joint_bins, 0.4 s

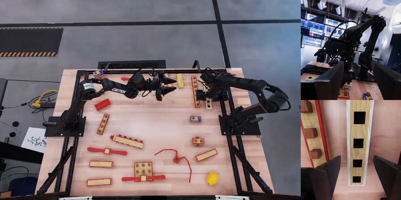R joints -52 80 37 -48 0 40, 151 -345 32, 0 -1 -100, -4 -100 1, 50. L joints 24 130 75 68 28 -20, 161 -114 212, -8 -98 19, -96 13 23, 44. Camera -301 15 1024, 42 0 -91, -1 -100 0

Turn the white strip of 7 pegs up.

128 131 124 135 128 128 159 128 128 128 128 128 128 140
